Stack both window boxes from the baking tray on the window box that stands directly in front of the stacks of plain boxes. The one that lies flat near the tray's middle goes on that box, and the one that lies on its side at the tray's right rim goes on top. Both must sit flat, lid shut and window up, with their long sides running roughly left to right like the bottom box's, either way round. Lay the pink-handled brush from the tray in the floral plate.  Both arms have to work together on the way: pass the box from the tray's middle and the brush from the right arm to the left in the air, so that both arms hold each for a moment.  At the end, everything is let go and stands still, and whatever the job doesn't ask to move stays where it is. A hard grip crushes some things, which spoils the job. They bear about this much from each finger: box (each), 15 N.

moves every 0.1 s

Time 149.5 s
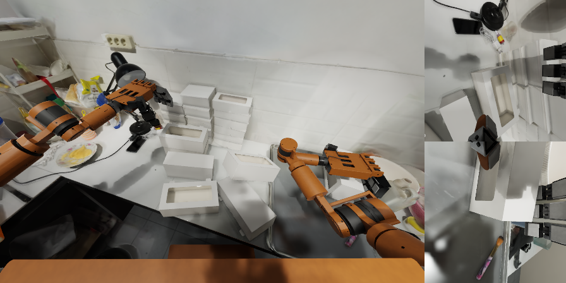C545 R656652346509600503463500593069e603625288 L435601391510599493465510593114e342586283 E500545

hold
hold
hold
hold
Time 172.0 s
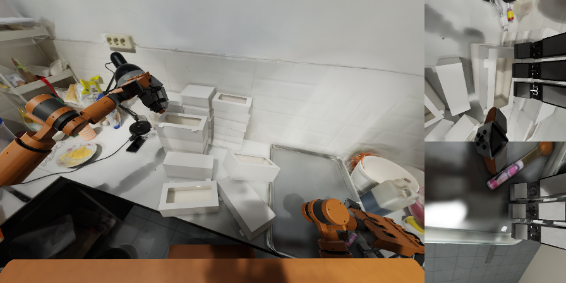C545 R642671285470594484451500587040e592641224 L444588391543588481464536586046e348592287 E500545

R500503501
R500500500
R500500500
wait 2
R500505500500500500490
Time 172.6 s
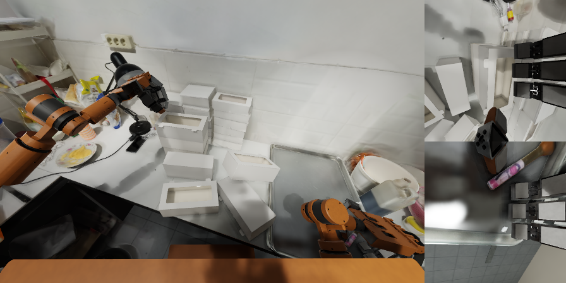C545 R642672285470594484451500587034e592641223 L444588391543588481464536586046e348592287 E500545

R500509500500500500490
R500508500500500500489
R500506500500500500486
R500503500500500500486
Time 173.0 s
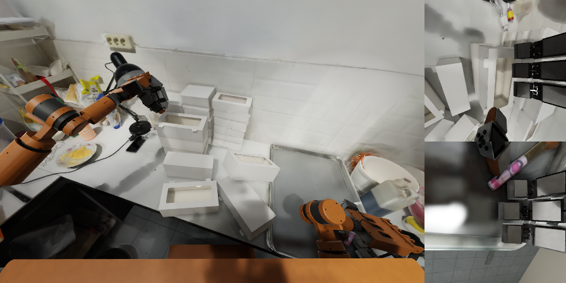C545 R642675285471594484451499587009e592641223 L444588391543588481464536586046e348592287 E500545

R500501499499500500484
hold
hold
hold
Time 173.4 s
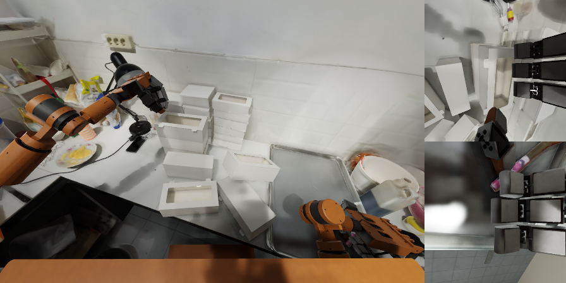C545 R642675285471594483451500587000e592641223 L444588391543588481464536586046e348592287 E500545

R502477503501500499500
R504453507502499498500
R513452521503499496500
R519459532504498494500
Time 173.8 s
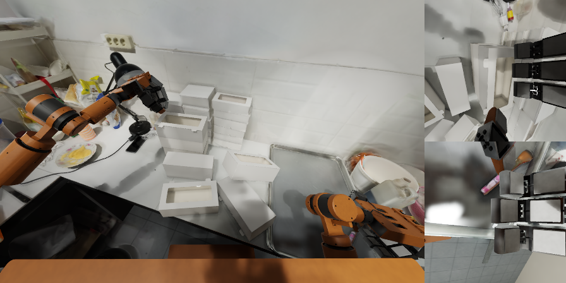C545 R645659291474595485449500586000e593641230 L444588391543588481464536586046e348592287 E500545

R519468532504498494500
R516475529504499496500
R509486516
R503496505
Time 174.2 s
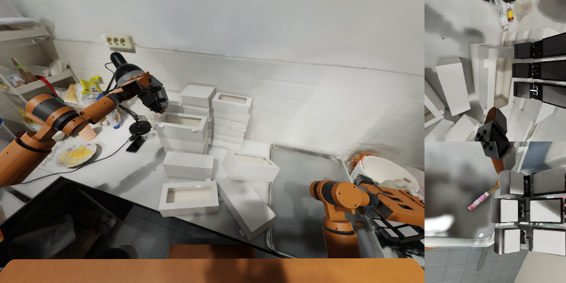C545 R651650300480597489448499585000e595642240 L444588391543588481464536586046e348592287 E500545

hold
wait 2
R497502495499500501540
R494504491498500502540
R493505489499501502515
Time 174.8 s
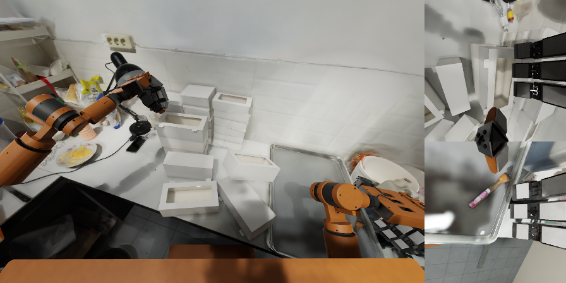C545 R650651298478597487448500586041e594642238 L444588391543588481464536586046e348592287 E500545

R493505489499501502500
R493506488
R493506489499500502500
R492505489498501502500
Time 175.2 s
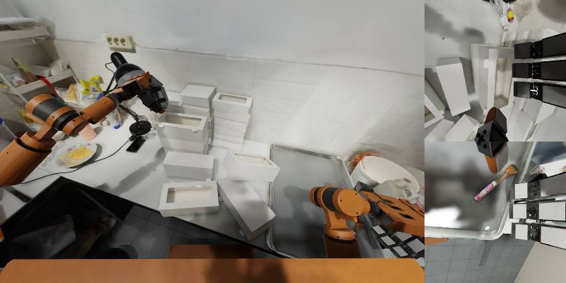C545 R647653294476596486449499586040e593642235 L444588391543588481464536586046e348592287 E500545

R495503493
R496506493499500501500
R495509492499500502500
R495509492
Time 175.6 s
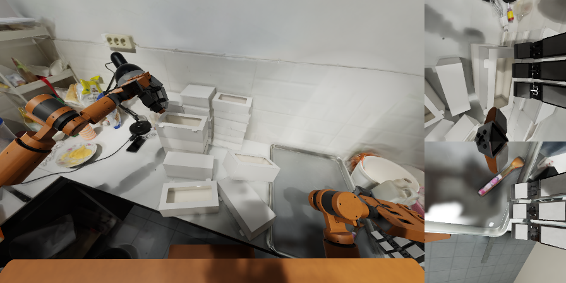C545 R645655290474595484449500586040e592641232 L444588391543588481464536586046e348592287 E500545

R495509492499500502500
R495508492
R495508493499501501500
R496507494e493498494
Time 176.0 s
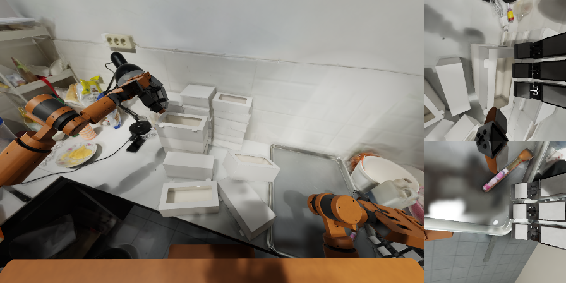C545 R643659287472595484450500587040e591641228 L444588391543588481464536586046e348592287 E500545

R497505496
R498506498
R500506500
R500507499
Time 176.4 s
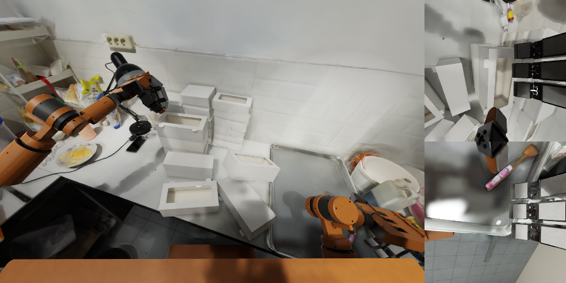C545 R642662286471594484451500587040e590641227 L444588391543588481464536586046e348592287 E500545

R500506500
R500505500
R500505500
R500505500
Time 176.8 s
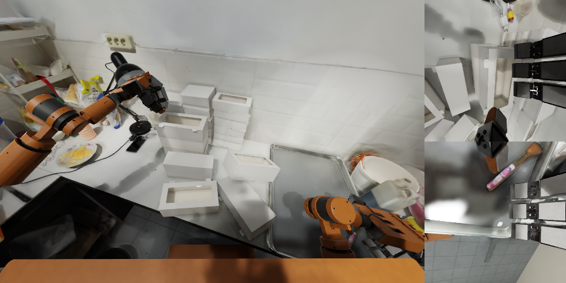C545 R642664286471594484451500587040e590641226 L444588391543588481464536586046e348592287 E500545

R500504500
R500504500
R500503500
R500503500
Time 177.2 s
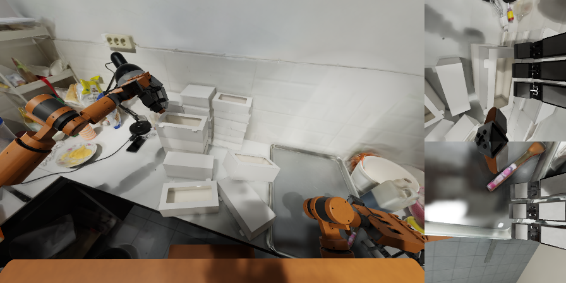C545 R642665286471594484451500587040e590641225 L444588391543588481464536586046e348592287 E500545

R500503500
R500503500
R500502500
R500502500
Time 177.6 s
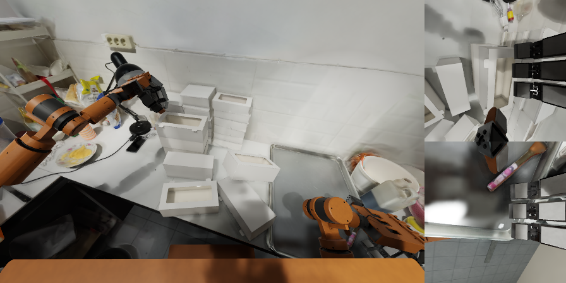C545 R642666286471594484451500587040e590641225 L444588391543588481464536586046e348592287 E500545

R500503500
R500503500
R500502500
R500502500e495499499
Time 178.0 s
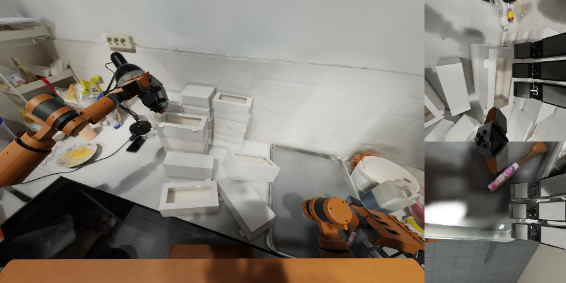C545 R642667286471594484451500587040e590641225 L444588391543588481464536586046e348592287 E500545

R500502500e495499499
R499503500
hold
hold
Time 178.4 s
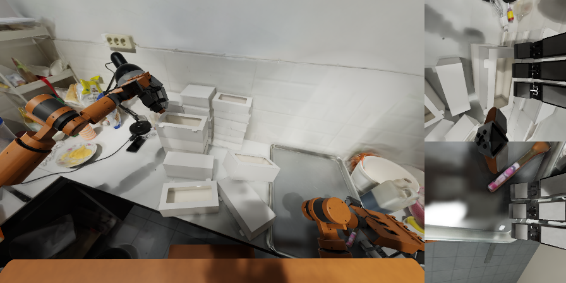C545 R642668286471594484451500587040e589640225 L444588391543588481464536586046e348592287 E500545

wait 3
R500501500
R501502500
R500502500
R500502500
R500502500
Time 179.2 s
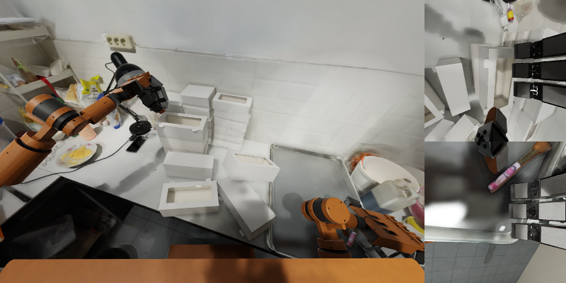C545 R642669286471594484451500587040e589640224 L444588391543588481464536586046e348592287 E500545

R500502500
R500503500
R501503500
R500503500
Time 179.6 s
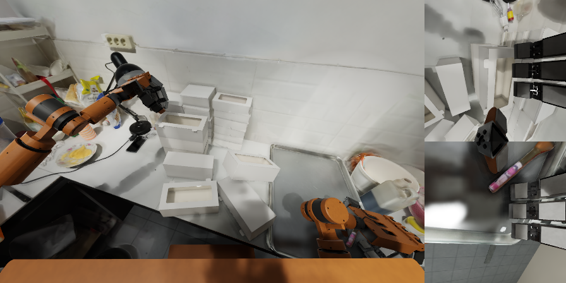C545 R642670286471594484451500587040e589640224 L444588391543588481464536586046e348592287 E500545

R500502500
R500502500
R500502500
R501503500
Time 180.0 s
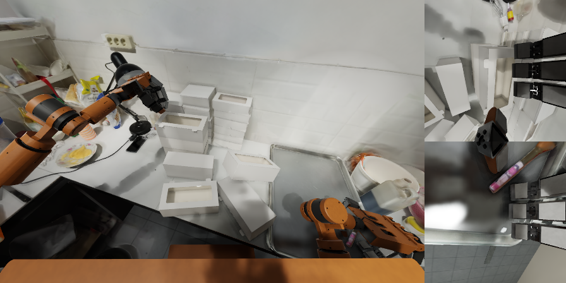C545 R642671286471594484451500587040e589640224 L444588391543588481464536586046e348592287 E500545

R501503500
R500502500
R500502501
R500503500
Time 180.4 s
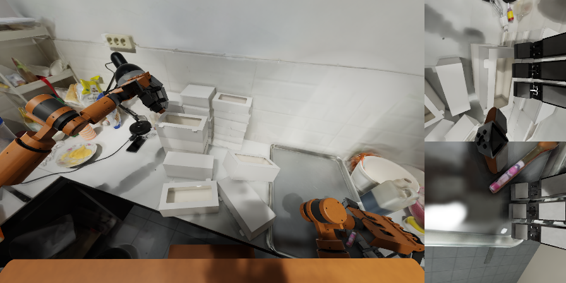C545 R642672286471594483451500587040e590640224 L444588391543588481464536586046e348592287 E500545

R500500500
R500500500
hold
hold
R500502500500500500490
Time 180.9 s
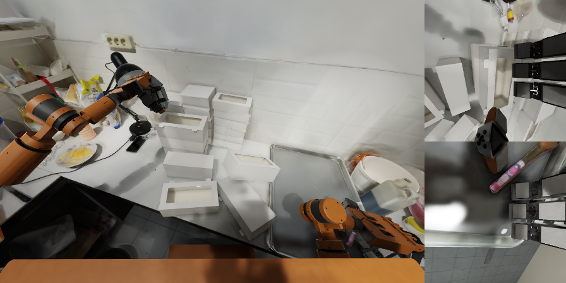C545 R642672286471594483451500587040e590640224 L444588391543588481464536586046e348592287 E500545

R500503500500500500490
R500503500
R500503500
R500503500
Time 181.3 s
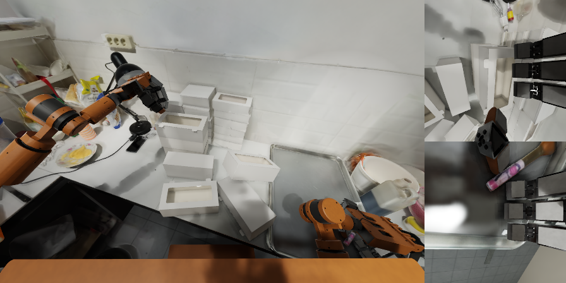C545 R642674286471594484451500587030e590640224 L444588391543588481464536586046e348592287 E500545

R500503500
R500503500
R500503500
R500502500
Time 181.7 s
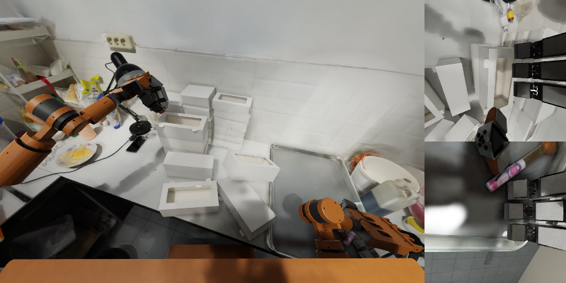C545 R642674286472595484451500587030e590640223 L444588391543588481464536586046e348592287 E500545

R500502500
R500503500500500500487
R500503500500500500487
R499503499
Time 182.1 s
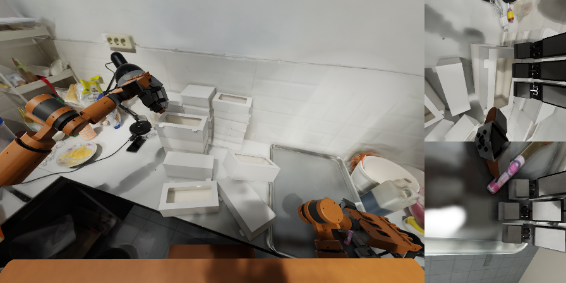C545 R642675287472595485450499587017e590640223 L444588391543588481464536586046e348592287 E500545

R499503499
R500503499
R500502498499500500485
R499499499499500500485
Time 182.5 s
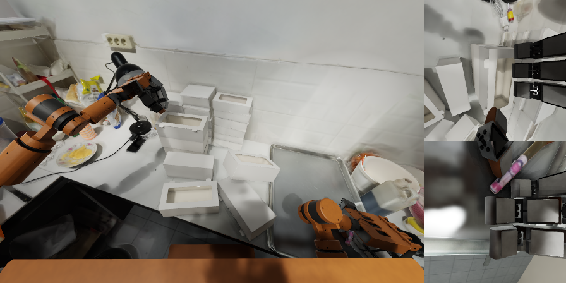C545 R642675287472595484450500586000e590640223 L444588391543588481464536586046e348592287 E500545

R499499498
R499498499
hold
hold
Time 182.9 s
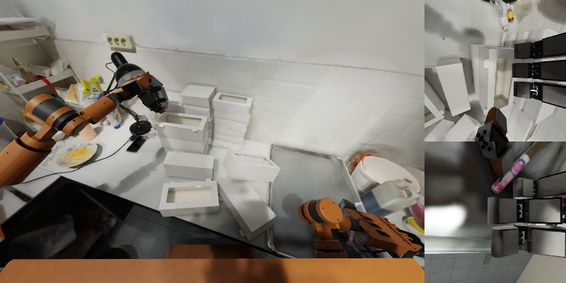C545 R642675286472594483450501587000e590640223 L444588391543588481464536586046e348592287 E500545

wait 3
R500497500
R500493500
R500489500
R500486500
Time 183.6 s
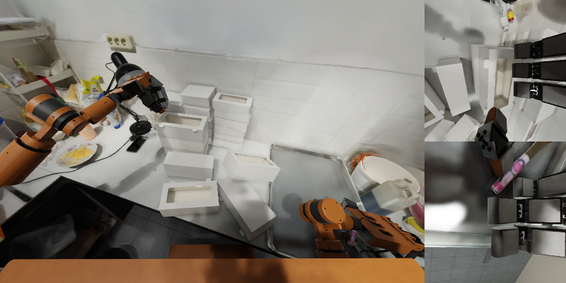C545 R642672286472594482450501586000e590640224 L444588391543588481464536586046e348592287 E500545

R500491501
R500498501
hold
hold
R502477508499497499500
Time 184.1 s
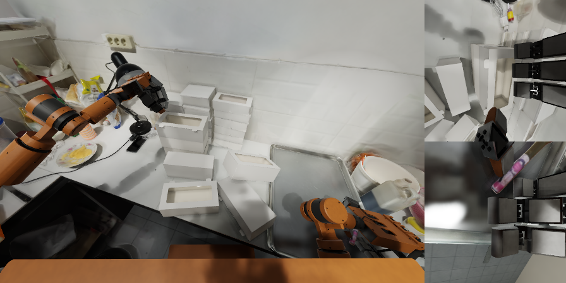C545 R642670286472594483450501587000e589640224 L444588391543588481464536586046e348592287 E500545

R503455516497493498500
R506453532497490496500
R508462541496489496500
R506477529498493498500
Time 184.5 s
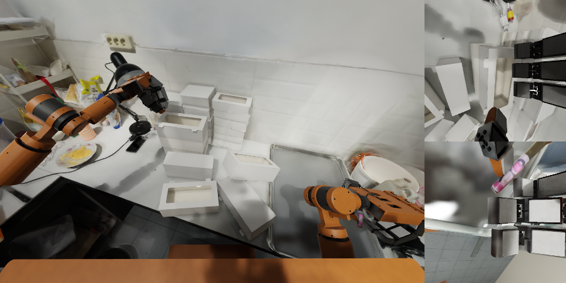C545 R644653297478594473440509579000e590641235 L444588391543588481464536586046e348592287 E500545

R503490514500497499500
R500498504
hold
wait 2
R496500511502497500500e499500502
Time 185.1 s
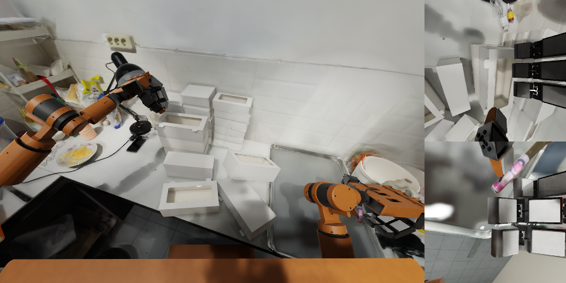C545 R644650301480594473437509577000e590641239 L444588391543588481464536586046e348592287 E500545

R482499542509489503500e496499509
R459495579518479506500e493498517
R429485610526470510500e489497524
R398469622531464514500e487495528
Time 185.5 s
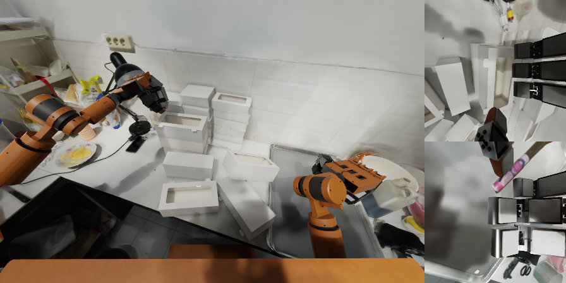C545 R622646337475597495416480550000e587640246 L444588391543588481464536586046e348592287 E500545

R432477571519477509500e492497517
R417466565520476510500e492496517
R365439584531464518500e488492528
R405456551520475512500e492495518
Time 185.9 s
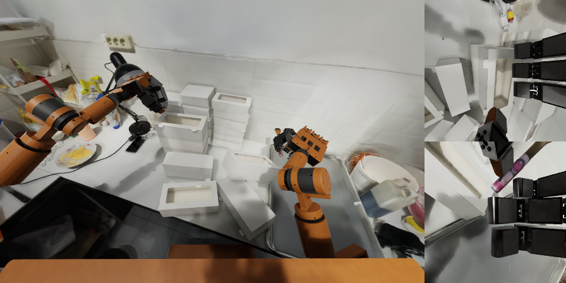C545 R578628369454588514411454499000e582638255 L443588391543588482463536586046e348592287 E500545

R406450531517477512500e492494518
R367428528524467519500e489491524
R407447514517477512500e493494515
R427458499511482509500e494494513
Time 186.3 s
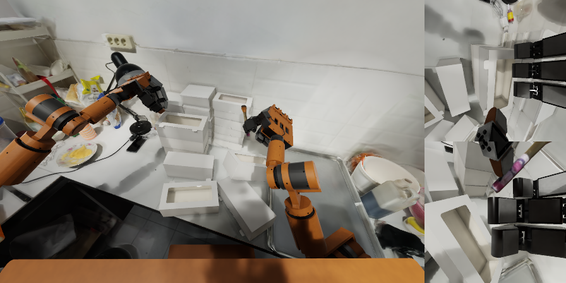C545 R538606377433573515429443458000e579635262 L443588391543588481463536586046e348592287 E500545

R419452493512479512500e493493515
R435459490510483510500e495495511
R476485495503494504500e498498504
R496498499
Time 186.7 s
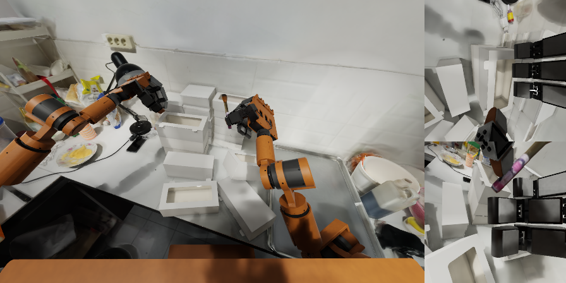C545 R518593374424564509444442441000e577634266 L443588391543588481463536586046e348592287 E500545

hold
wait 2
L503499502499499500500e504500504
L511500506498498499500e512502510
L522499510496496497500e524505517
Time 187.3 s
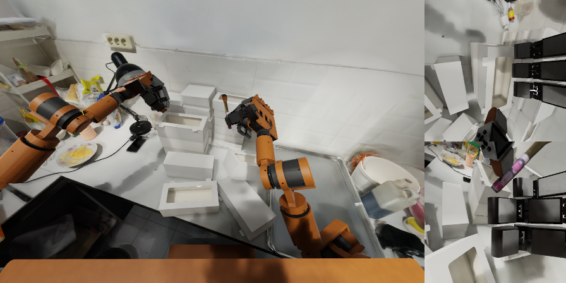C545 R518593374424564509444442441000e577634266 L446588393545587480462538584046e352592290 E500545

L531498513495493495500e535506524
L541495514494491494500e546505528
L547491513493490494500e555502530
L555485509494490492500e563498529
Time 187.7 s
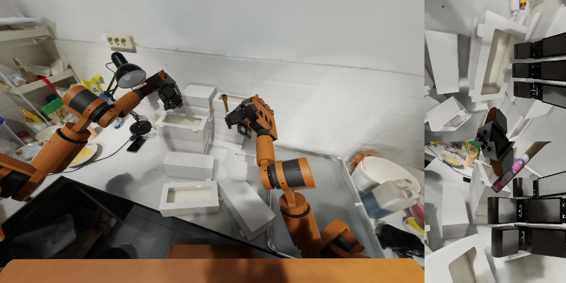C545 R518593374424564509444442441000e577634265 L464586398556580479456550574046e372594302 E500545

L556480503495489492500e566494524
L558475496495488492500e571490520
L554472490496488491500e569486514
L552468484498488491500e565484508
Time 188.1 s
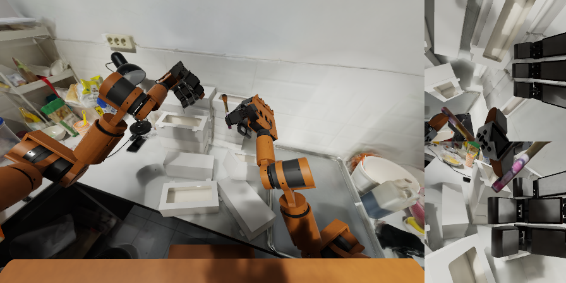C545 R518593374424564509444442441000e577634265 L485577397568572484452560564046e397590310 E500545

L545469480500489492500e559483503
L537472479500492493500e548485499
L527478482500494495500e536488498
L515487489501496497500e521492498
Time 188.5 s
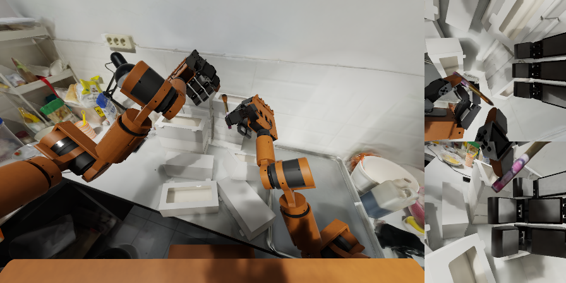C545 R518593374424564509444442441000e577634265 L502565389577564493450566557046e418584310 E500545

L506495495e507497499
hold
hold
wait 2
R495495500502499502500
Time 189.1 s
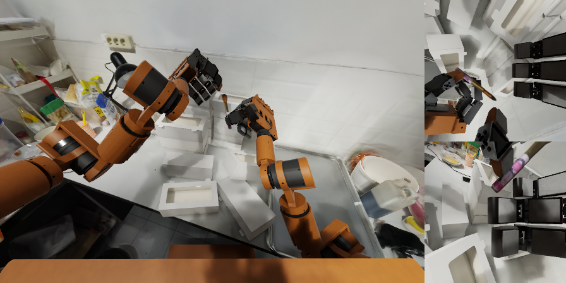C545 R518593374424564509444442441000e577634265 L503564388578563494451566557046e420583310 E500545

R490490500503499504500
R488488500
R486488501e498491520
R487489501e502490524
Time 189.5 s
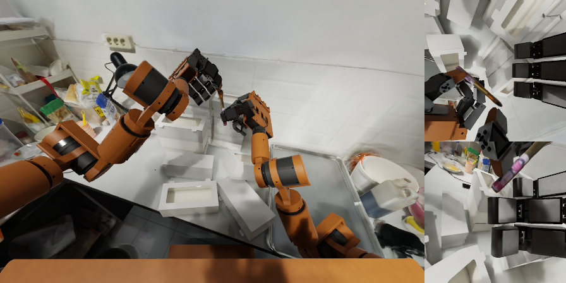C545 R512588374421561510447441439000e575631269 L502564388577563494451566557046e420583310 E500545

R489490501
R489490501
R489491501e499491517
R490492501e503490520
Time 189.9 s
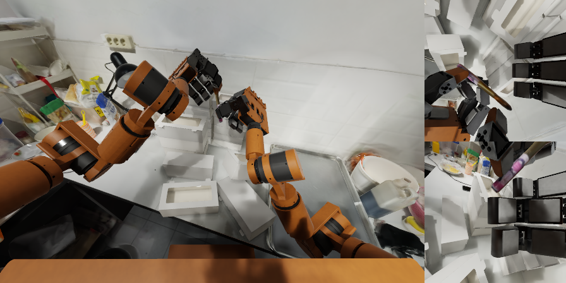C545 R508585374421561510447441439000e574628275 L502564388577563494451566557046e420583310 E500545

R490491501
R495495500
R498498500
Re502498504
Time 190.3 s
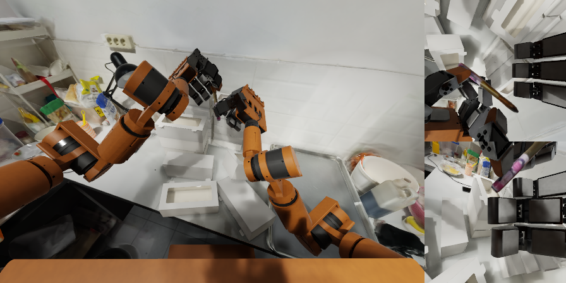C545 R506583374421561510447441439000e574626278 L502564388577563494451566557046e420583310 E500545

hold
hold
hold
hold
L499500500500500500481
